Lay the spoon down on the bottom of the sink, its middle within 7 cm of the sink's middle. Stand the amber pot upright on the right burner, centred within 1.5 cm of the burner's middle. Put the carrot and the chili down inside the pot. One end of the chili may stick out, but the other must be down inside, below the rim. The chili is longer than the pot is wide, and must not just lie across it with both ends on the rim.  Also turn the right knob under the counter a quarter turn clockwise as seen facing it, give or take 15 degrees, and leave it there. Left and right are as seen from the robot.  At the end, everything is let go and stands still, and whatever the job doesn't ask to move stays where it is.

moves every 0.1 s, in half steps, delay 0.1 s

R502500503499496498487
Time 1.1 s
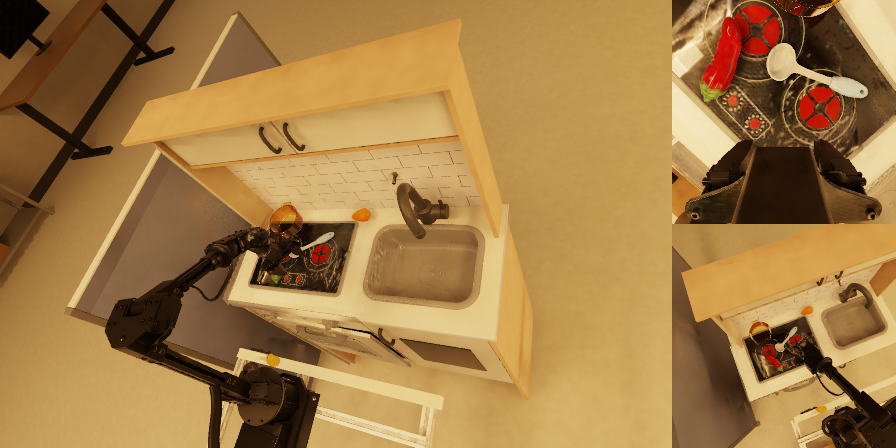C548 R387668357502598518416511446049

R511498504498492497487
R516498510495482494493
R521498517494472492500
R520504520491470492500
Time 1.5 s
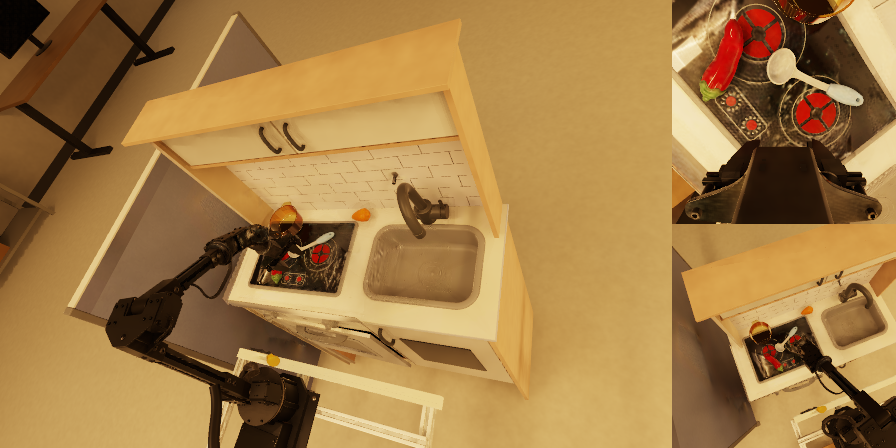C548 R387667359502598518422513439037

R520504520488468491500
R522502521490466490500
R523502520490466490500
R525504519490466490500
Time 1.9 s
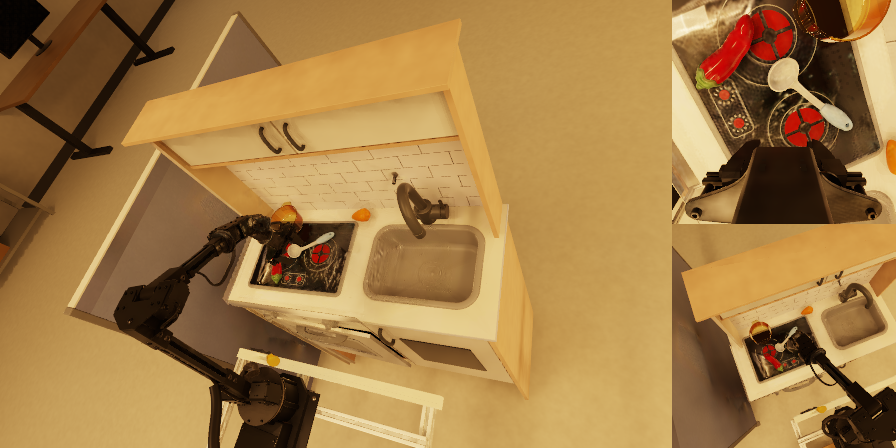C548 R388667364503599514441513420037

R525504519490466490500
R523504520490466490500
R524506521490468490500
R526506520490468490500
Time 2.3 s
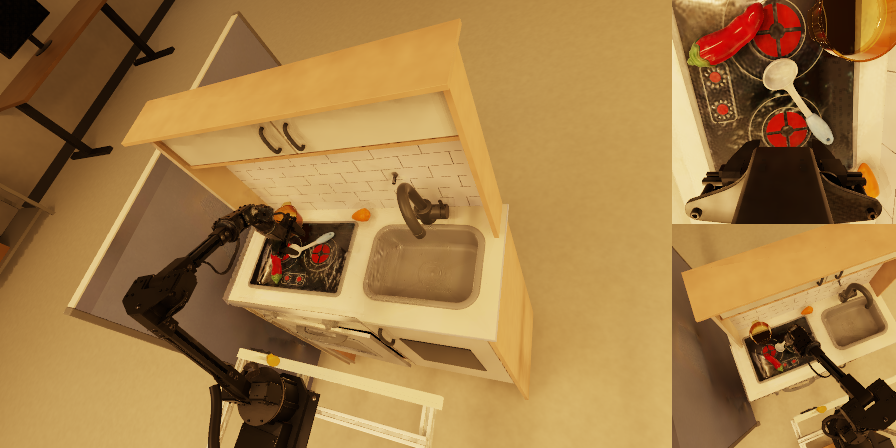C548 R390667368506599510465512407037

R526506520490466490500
R526508520491466489500
R525508519491466489500
R525512519489466489500
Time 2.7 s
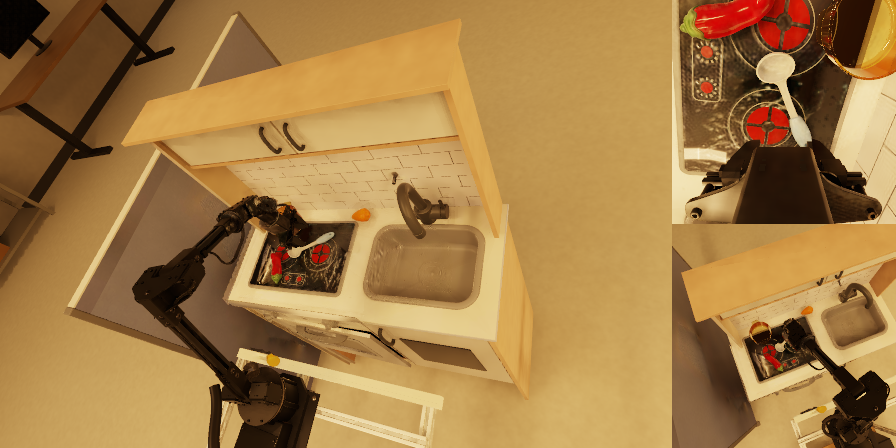C548 R392668373510599508491509401037

R525514519489466489500
R521516517491472492500
R520516512493480495500
R518516506493484495500
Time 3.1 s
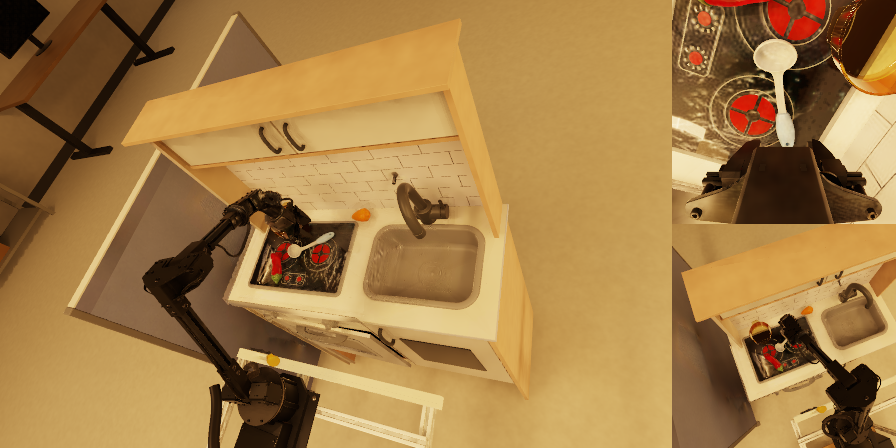C548 R394670378514599506514504401037

R517512505495488494500
R518512504496492495500
R514514502498496497500
R513514500498496497500
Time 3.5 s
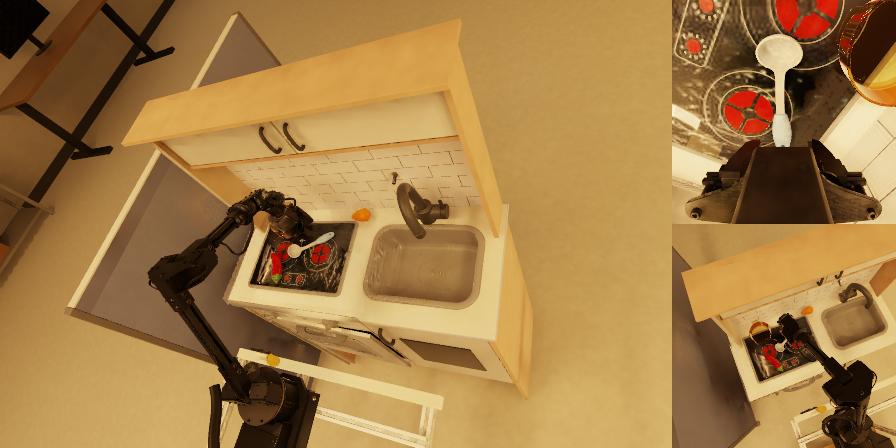C548 R395673379515599505522501402037

R516514500
R514510499
R514504499
R513500500
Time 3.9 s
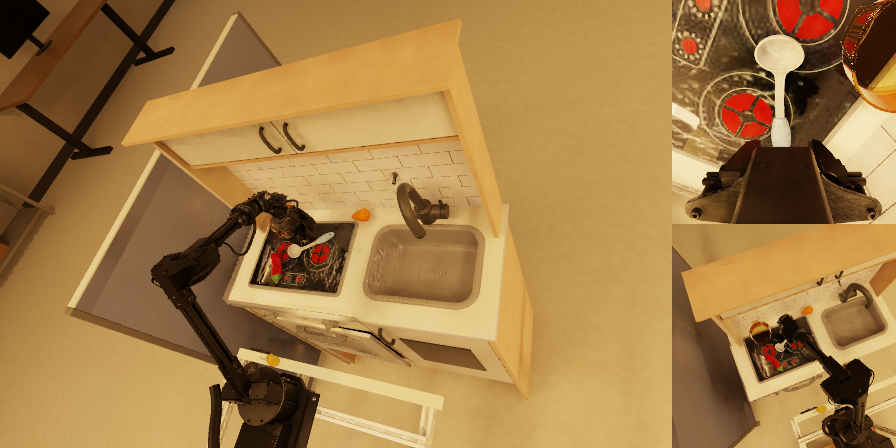C548 R395675379515599504523501403037

R514500499
R514500499
R514502499
R510502500
R507500499
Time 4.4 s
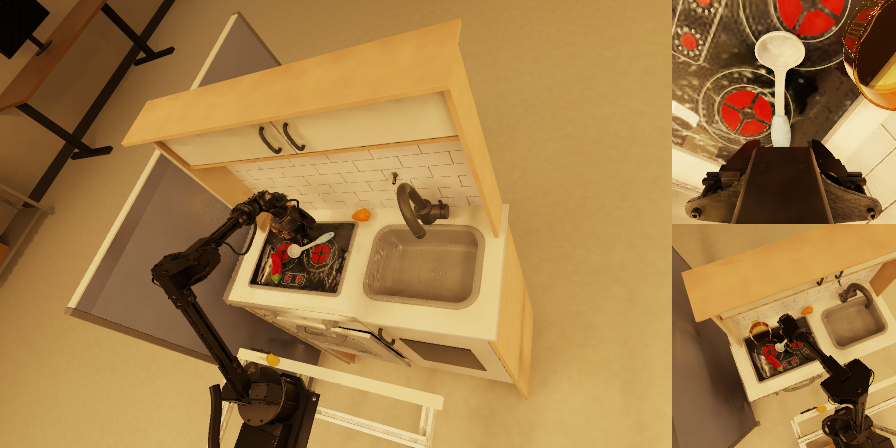C548 R396675379516599504523501403037

R504500499
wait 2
R503504498
R505512496
R505524493
